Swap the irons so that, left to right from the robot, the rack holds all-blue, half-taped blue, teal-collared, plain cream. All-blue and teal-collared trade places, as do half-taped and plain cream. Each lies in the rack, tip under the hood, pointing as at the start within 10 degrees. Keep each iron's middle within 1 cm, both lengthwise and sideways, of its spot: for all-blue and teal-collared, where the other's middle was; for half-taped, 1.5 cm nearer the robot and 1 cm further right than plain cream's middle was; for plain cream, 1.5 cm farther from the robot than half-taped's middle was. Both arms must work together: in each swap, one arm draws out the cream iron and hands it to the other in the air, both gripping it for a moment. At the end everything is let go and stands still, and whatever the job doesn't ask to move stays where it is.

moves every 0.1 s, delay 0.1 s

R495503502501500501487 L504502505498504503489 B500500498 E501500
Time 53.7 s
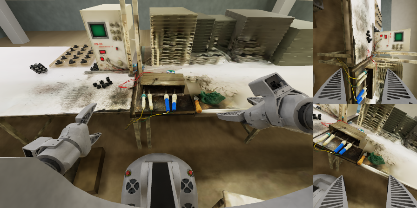C542 R573585342500565576589465530119e627550227 L439596338500539592501408539119e455556176 E500542

R491506504502499502487 L508503509497507506489
R489506505502499503494 L512500512498509507495e458516510
R489505506502499503487e500494492 L511500512498509507489e453515512
R487505506502499503487e501492492 L510502512497509507489
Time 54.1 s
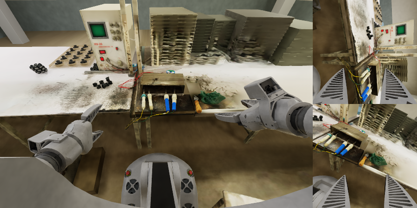C542 R570587344498563578589466530102e626552226 L441598340505543590512410542104e446561178 E500542

R486510501501499503494 L510502512497508507495
R487509503501499503487 L511501512498509507489
R488507504502499503487 L511502512498510507489
R489506505502499503494 L511502512497509507495
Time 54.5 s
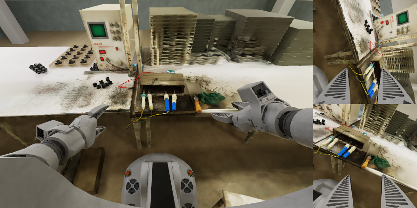C542 R565591345494561579590468531077e625551223 L445600345512549587527415544084e432568186 E500542

R488506505502499504487e500498496 L511501512498509507488
R489506506502499503487e501496498 L511501512498509508488
R488510502500499503494 L511503511498509508495
R489508504501500503487 L512501512498509507488e465504529
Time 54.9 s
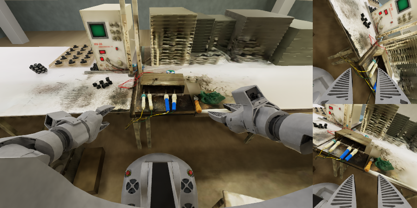C542 R561593347491559581591471531063e625552222 L449601348516553583540419544071e423573195 E500542

R489506505502500503487 L511502512498509507488e462501532
R490505507502500503494 L509502513498509508494
R494503505 L505501508499505505500
R494502505502500502487 L507500508499505505487
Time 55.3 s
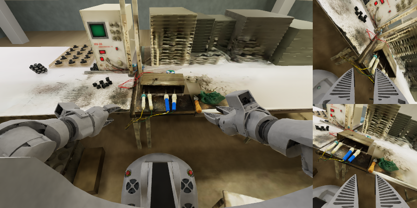C542 R557597348489557581592474531049e625552222 L452603353520558579552425541058e410574207 E500542

R491504505502500502487 L509504509498507506487e468491529
R489506505501500503493e504496508 L510502512499508507495e461485536
R494501506e504496507 L505502509499505505500
R494503504502501502500 L505502509499505505487
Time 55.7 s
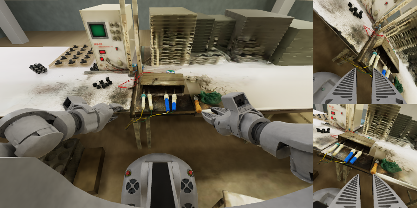C542 R554598350487555582592476531035e625552224 L456604356522561576562431538044e398571219 E500542

R492505504502501502500 L508503510498506506487e473484534
R491504506502501502500 L510502511498507508494e463470543
R494501507 L504501510499505507500
R494501507502501502500e496510503 L504501510499505506500
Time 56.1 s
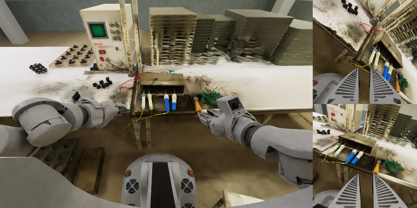C542 R551601351487554583593478529035e626552226 L459605359523565573570437534030e390565230 E500542

R493503506502501503500e494514501 L507503511498506506500e476465540
R494501509503501503500 L506502513498506508500e477459546
R494501507502501502500 L504500513499505507500
R493501506502501502500e492517503 L503498514500504507500
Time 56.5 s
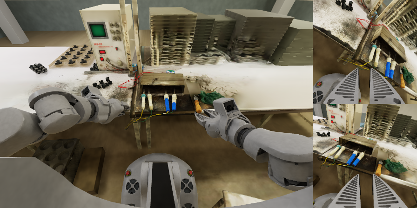C542 R548603352486552584594481528035e624556227 L463608362523569568577444530030e382553245 E500542

R493501507502502502500e488522499 L505500514499504507500e492464541
R494502507502502502500 L504497517500504507500
R495500509503502502500 L502494520501504507500
R494502507502502502500 L504493520500504507500
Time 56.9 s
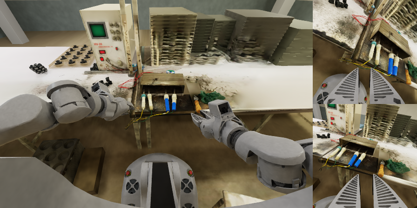C542 R544605353486550585595483526035e621562228 L467611365522574564584453526030e379541260 E500542

R494501508502502502500e483522495 L503490522500503507500e502461545
R494500508502502502500e479525491 L501483528502503507500
R493504505501502503500 L503480530503503507500e507462545
R496502504 L502478528504501505500e507466537
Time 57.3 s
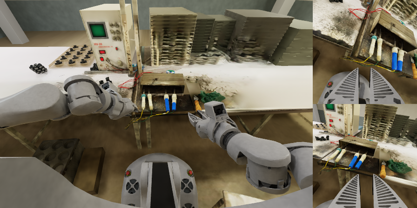C542 R541607355487548587596485523035e616569226 L470616366520579558589461523030e381530276 E500542

R495502504501502502500 L503478530504501506500e511463539
R493503505501502502500e478519491 L505478532504502506500e516460543
R494502507502502502500e475520488 L507478535503503507500e521459542
R492507503501502503500 L510479534503503507500e524462539
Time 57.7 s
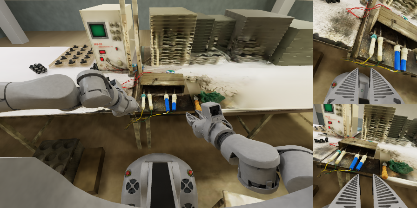C542 R539608357488546588597487521035e610574224 L472617370514583554593470522030e386519291 E500542

R495505502 L509479527504502504500
R495502504501502502500 L509489517501502503500
R493503505501502502500e477514491 L508500511498501504500
R493502507502503502500e474515489 L509500513497502505500
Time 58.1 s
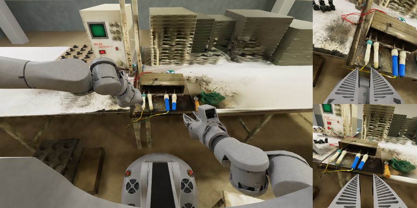C542 R537610358488545589598489519035e605578222 L475614377511583555595475519030e392510301 E500542

R492507503501503503500 L510497515498502505500
R495504502 L507499509499502504500e520480516
R496502504501501502500 L508499509498501503500e522481515
R493503504501502502500e479509492 L510497514498501503500
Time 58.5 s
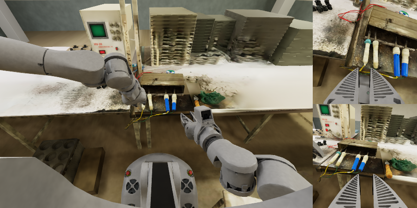C542 R534612359490543590598491516035e598582219 L477615381507586551597481518030e401504309 E500542

R492504505501503503500e473510490 L510500514498501505500
R491508502500503503500 L510502511497501505500e530483516
R494506501 L508502507498501503500e525481511
R496501504501502502500 L509496511499502502500
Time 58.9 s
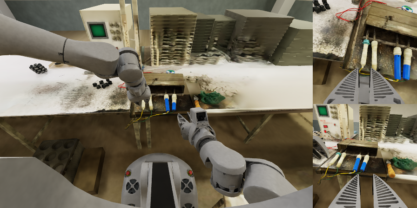C542 R531614360491542590599493513035e591585217 L480616385503588547598488518030e411498315 E500542

R495501504502502502500e483504493 L508499510498501502500
R495502504502502502500e481504492 L508501508497501503500e525485508
R493506501 L507503506497501503500e528483508
R494505501500501502500 L508497510499501502500
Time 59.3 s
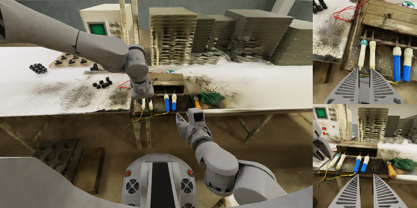C542 R530615361493540591599495510035e586586215 L483617388500590544598491517030e419494318 E500542

R495502502501502502500 L507499508498501502500
R496500503e487502495 L505500504e518490503
R497500503e486502495 L504502503498500502500e518490503
R497504501 L505497507
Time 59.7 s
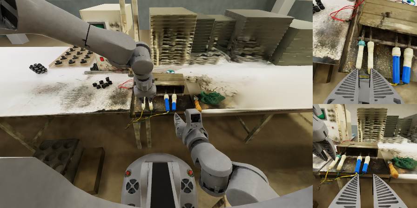C542 R528615362494539592600497508035e582587214 L485618390498591541598494517030e426490320 E500542

R499505500500501501500 L505499505499501501500
R498503501 L503501502
R496502500 L503502502498500501500e512496502
R497501501501501501500e490501496 L504503501e513496502
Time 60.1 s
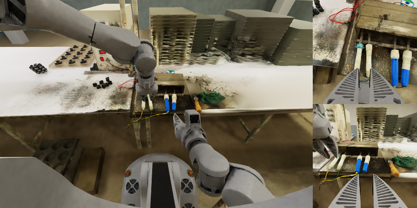C542 R527617362494539592600498507035e580587214 L486618392497591540599496516030e430489321 E500542

R497500502e489501496 L504499503
R496502500 L503500502499500501500
R497502500 L502501501
R497501500 L502501501498500501500
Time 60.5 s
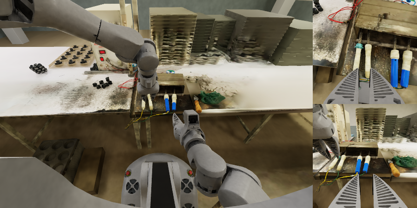C542 R527617363495538592600498506035e577588213 L487618393496592540599497517030e433489322 E500542

R497500501500501501500 L502502500
R497500501 L502502500
R498500502 L502502499
R498500502 L502502500498501500500
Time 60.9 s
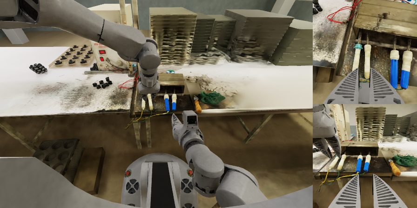C542 R526618363495539592600499506035e576588213 L488618394495592539599498517030e435489322 E500542

R498499502501501501500e493500497 L502502500
R498499501e492500496 L503501501
R497501500 L504501500499500501500
R497502500 L504502500
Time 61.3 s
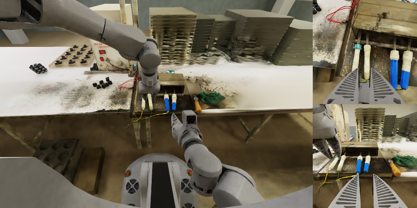C542 R526618363496538592600499505035e574588212 L488618395495593537599499516030e436489322 E500542

R498501500 L502502499
R498499500 L501501498
R498499500
R498499500
hold
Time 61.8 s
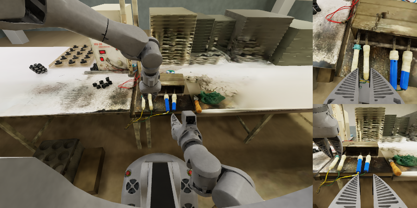C542 R525618363496538592600499505035e574588212 L489618395494593537599500516030e437490323 E500542

hold
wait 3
L500504507
L500507514
L500509517499501500500
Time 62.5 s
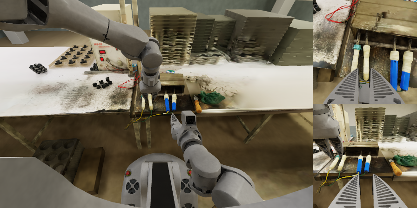C542 R525618363496538592600499505035e574588212 L489619397494593537599500516030e438491323 E500542

L501509517
L501509517
L501510517501502500500
L500511516e504516504
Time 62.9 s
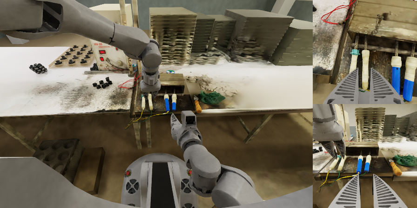C542 R525618363496538592600499505035e574588212 L489623403495593536599500515030e442495325 E500542

L499513514e504518504
L497517511
L498518510
L500514506
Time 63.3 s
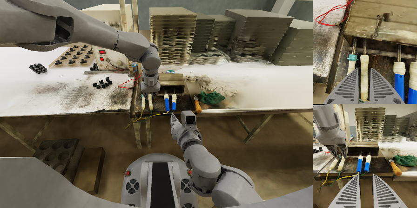C542 R525618363496538592600500505035e574588212 L489628409495593536599499515030e444501326 E500542

L499512502
L499508501
L498506502
L498503503
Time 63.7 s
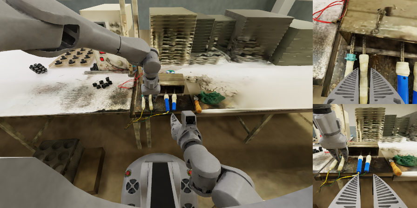C542 R525618363496538592600500505035e574588212 L489632409495593536599499514030e446504327 E500542

L498502503
L499501503501501500470
L499500503501501500470e496504501
L498500502500500500479
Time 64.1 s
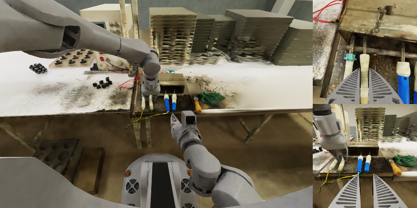C542 R525618363496538592600500505035e574588212 L489633409496593536599499514022e446504327 E500542

L498502500500500501479
L499500502500500501479
L500494496
L501489490
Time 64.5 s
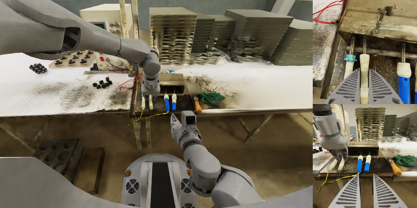C542 R525618363496538592600500505035e574588212 L488633409495593536599500514022e445504327 E500542

L503486488
L503485488
L503486486
L504487486
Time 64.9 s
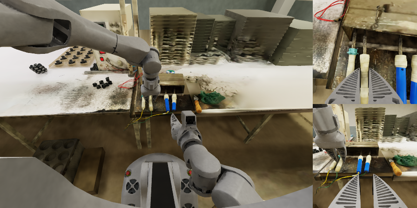C542 R525618363496538592600500505035e574588212 L489629403495593536599501513022e442501326 E500542

L507488487
L509488488
L513490490501501499490
L516492492
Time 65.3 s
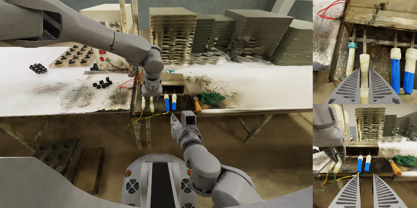C542 R525618363496538592600500505035e574588212 L491626397495593536599500513022e439498325 E500542

L518494494501501499490
L520496496500502499490e514495500
L521497497e517496500
L521495499501502500490
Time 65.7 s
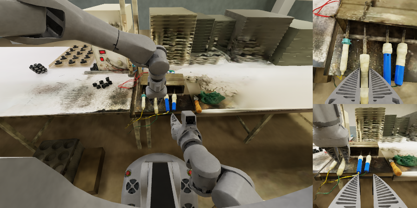C542 R525618363496538592600500505035e574588212 L498625393497593536599500511022e442496325 E500542

L522496498
L521497498500501500490
L521499497
L521500496500502500490
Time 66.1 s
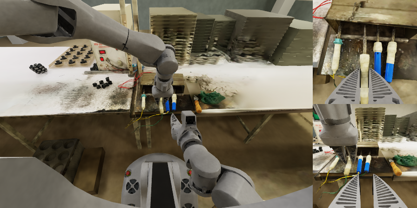C542 R525618363496538592600500505035e574588212 L506624393497593536600500509022e448496325 E500542

L521500495
L521499496500502499490
L521499496
L521499496500501500490
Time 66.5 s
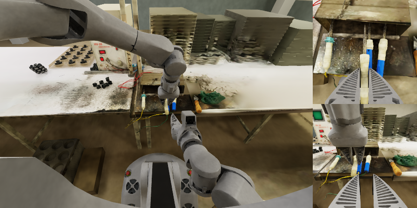C542 R525618363496538592600500505035e574588212 L513624391498593537600500506022e453497325 E500542

L514499498
L513499498500501499490
L513499497
L514499497499501500490
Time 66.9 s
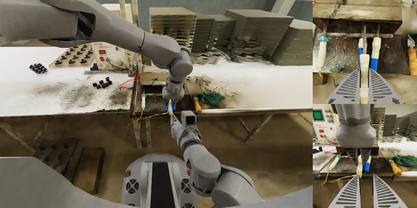C542 R525618363496538592600500505035e574588212 L518624390499593537600500504022e456498325 E500542

L509499499
L508499498
L508499497
L508499498500501499490
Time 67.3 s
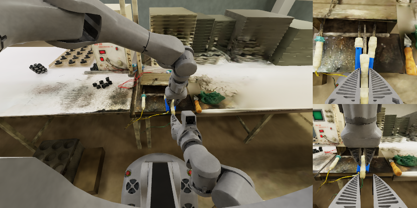C542 R525618363496538592600500505035e574588212 L522624389498593537600500503022e459499325 E500542

L507499499
L508499499
L509498499
L507498500
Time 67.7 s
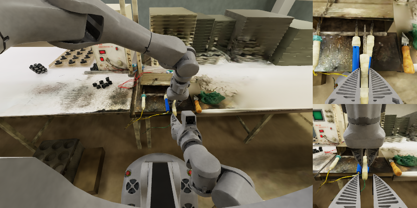C542 R525618363496538592600500505035e574588212 L524624389499593536600500502022e460499325 E500542

L504498500
L503498501
L503498501
L502499501
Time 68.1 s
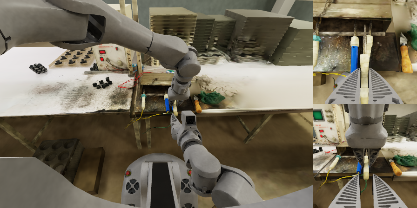C542 R525618363496538592600500505035e574588212 L525624388499593537600500502022e461499325 E500542

L502499500
hold
hold
hold
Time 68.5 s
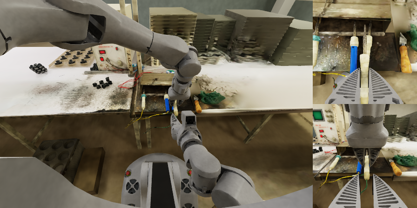C542 R525618363496538592600500505035e574588212 L525624388500593537600500502022e461499325 E500542

hold
R501502505501501500500
R501504510
R500504513
R500503513500501500500
R501504513
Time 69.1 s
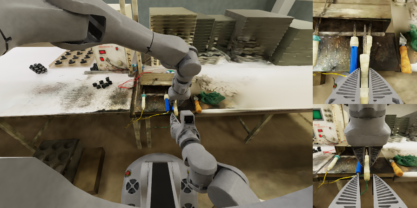C542 R525620366497537593600499504035e572589214 L525624389500593537600500502022e461499325 E500542

R502505513
R502506513
R502505513500501500500
R502504513
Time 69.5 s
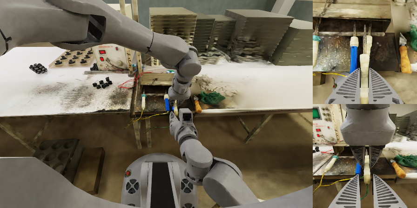C542 R525622371497537593600499503035e570591218 L525624389500593537600500502022e461499325 E500542

R502503514
R502503514
R502503514
R502501510500501500465
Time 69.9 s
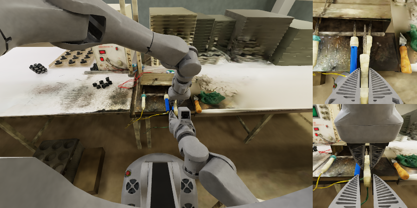C542 R525624375498538593600499503035e569593222 L525624389500593537600500502022e461499325 E500542

R502498505500501500465
R500498502500500501480
R501499501500500500480 L502500499
R501499501500500500480
